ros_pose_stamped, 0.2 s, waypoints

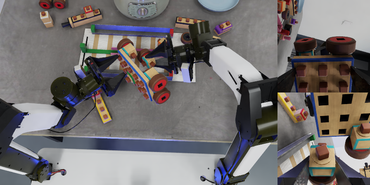R 357 -47 151, -10 96 -26, 28 28 92, 31. L 317 49 175, 58 -81 7, 21 23 95, 77. Camera -2 -28 795, 35 2 -94, 3 -100 -1
right_pose: {position: {x: 0.3567, y: -0.0472, z: 0.1505}, orientation: {x: -0.085, y: -0.790, z: -0.594, w: 0.126}}
right_gripper: {position: 0.0310}
left_pose: {position: {x: 0.3174, y: 0.0486, z: 0.1754}, orientation: {x: 0.608, y: 0.310, z: 0.113, w: 0.722}}
left_gripper: {position: 0.0774}

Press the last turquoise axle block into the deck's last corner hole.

right_pose: {position: {x: 0.3524, y: -0.0437, z: 0.1530}, orientation: {x: -0.076, y: -0.786, z: -0.600, w: 0.129}}
right_gripper: {position: 0.0000}
left_pose: {position: {x: 0.3148, y: 0.0441, z: 0.1766}, orientation: {x: 0.601, y: 0.312, z: 0.103, w: 0.729}}
left_gripper: {position: 0.0359}
